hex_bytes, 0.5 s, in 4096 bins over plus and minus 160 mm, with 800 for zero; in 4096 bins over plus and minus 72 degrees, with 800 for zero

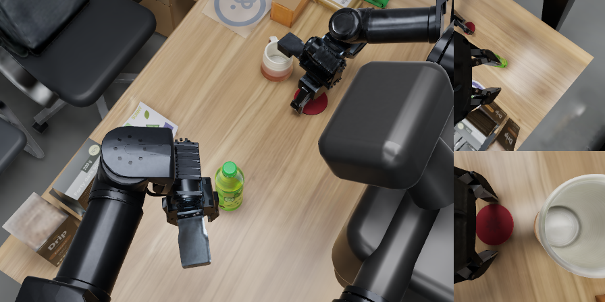R 225 1209 702, 0 100 0, 73 0 68, 103. L -63 936 296, 0 100 0, -99 0 -13, 52. Camera 1204, 0 91 42, 100 0 0

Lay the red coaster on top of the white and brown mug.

80A8038007FC80B800350800800800800800800840
